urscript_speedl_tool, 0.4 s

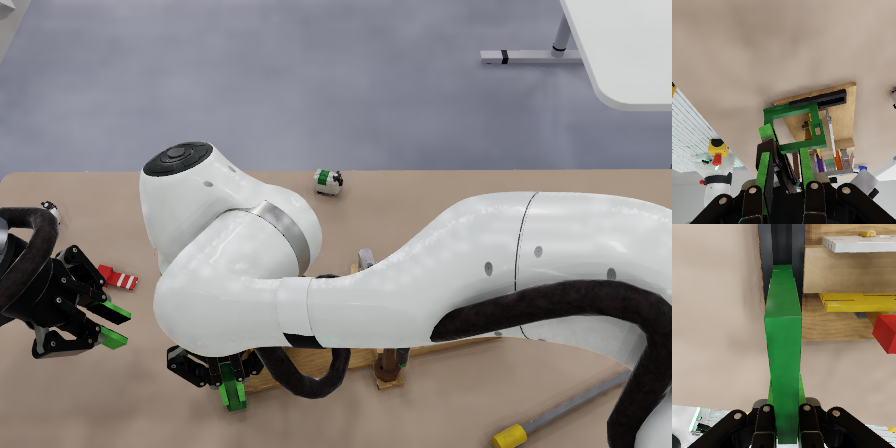R -131 774 343, 6 97 -25, 97 0 22, 15. L -259 673 376, 54 84 3, -5 0 100, 28. Camera 836, 0 79 62, 100 0 0

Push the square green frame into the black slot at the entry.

speedl(in_tool([0.006, -0.001, -0.002, 0.00, 0.00, 0.00]), a=5) # right
rq_move(255) # right
speedl(in_tool([0.000, 0.000, 0.000, 0.00, 0.00, 0.00]), a=5) # left
rq_move(173) # left
